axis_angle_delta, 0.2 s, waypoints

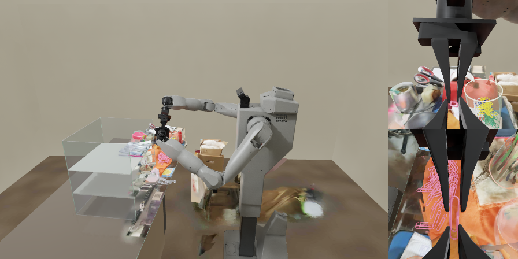R 690 5 208, 1 61 -79, 97 18 14, 9. L 683 42 216, 16 -99 5, -98 -17 -14, 12. Base. Head 0 34. Camera 260 1782 851, 10 -93 -34, -99 -11 0

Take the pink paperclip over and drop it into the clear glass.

right position: 0.0 0.0 0.0; rotation: 0.17 -0.53 -0.83 0.1; gripper: 0.5
left position: 0.0 0.0 0.2; rotation: -0.14 0.03 0.99 0.1; gripper: 0.3
base: 0.0 0.0 0.0
head: 0.0 -0.1
